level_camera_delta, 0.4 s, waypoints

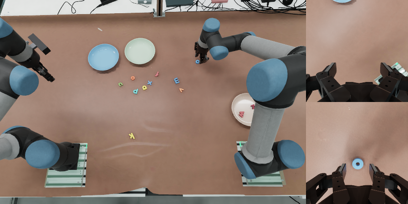R 272 1001 641, 0 100 0, 37 0 -93, 46. L -486 714 388, -2 100 0, 73 2 -68, 85. Camera 1046, -2 94 33, 100 2 0

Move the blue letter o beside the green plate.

R499525500500502500501 L500500500
